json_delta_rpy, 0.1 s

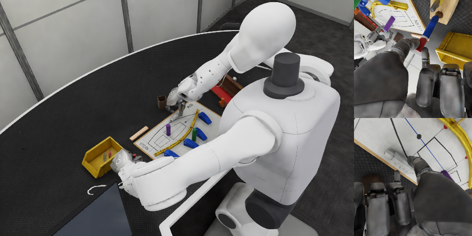R 512 -34 44, -5 -20 -98, -99 -9 7, 31, tips -53 -76 196, -49 -115 196, -28 -79 95, -8 -80 88, 11 -87 81. L 421 329 109, 25 -59 -77, 92 40 -1, 10, tips -44 90 186, -45 110 188, -26 85 90, -5 87 85, 13 92 75. Camera -201 729 1111, 47 -50 -73, -73 -68 0

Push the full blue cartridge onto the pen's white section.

{"right": {"position": {"x": -3.8, "y": -6.9, "z": 8.9}, "rotation": {"roll": 4.7, "pitch": 5.9, "yaw": -2.6}, "grip": 0.35}, "left": {"position": {"x": 0.3, "y": -4.3, "z": 21.3}, "rotation": {"roll": -2.2, "pitch": 0.3, "yaw": -0.6}, "grip": 0.00}}
